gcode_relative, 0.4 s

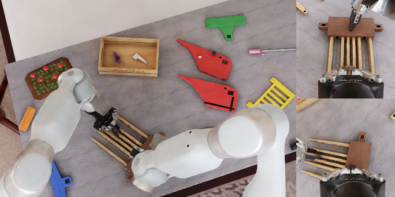R 426 -29 123, 35 2 -94, -62 -75 -25, 0. L 518 34 98, -37 -28 -88, -63 78 2, 8. Camera 164 15 1458, 32 -8 -95, -25 -97 0

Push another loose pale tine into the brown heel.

T1 G91 G1 X0.0 Y-0.6 Z0.0
T2 G91 G1 X0.1 Y-0.8 Z0.3 A0.0 B0.0 C0.0 S5.6
